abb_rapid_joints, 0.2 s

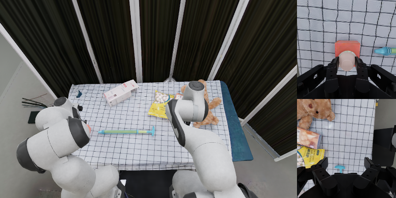R joints -10 -34 14 -151 9 118 41, 363 -221 293, 0 0 -100, -100 -1 0, 84. L joints 25 3 4 -147 -1 150 -16, 394 468 112, 0 0 -100, 1 -100 0, 36. Camera -103 -13 1211, 56 0 -83, 0 -100 0
T_ROB_R: MoveAbsJ [-10.3,-33.7,13.8,-150.9,8.7,117.8,41.3], vmax, fine, tool0;
T_ROB_R: g_MoveTo 83.7;
T_ROB_L: MoveAbsJ [25.5,3.4,3.7,-146.9,-0.7,150.0,-16.2], vmax, fine, tool0;
T_ROB_L: g_MoveTo 36.2;

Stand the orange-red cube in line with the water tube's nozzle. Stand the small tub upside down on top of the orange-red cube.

T_ROB_R: g_MoveTo 83.6;
T_ROB_L: MoveAbsJ [25.5,4.8,3.6,-146.9,-0.9,151.5,-16.0], vmax, fine, tool0;
T_ROB_L: g_MoveTo 0.3;
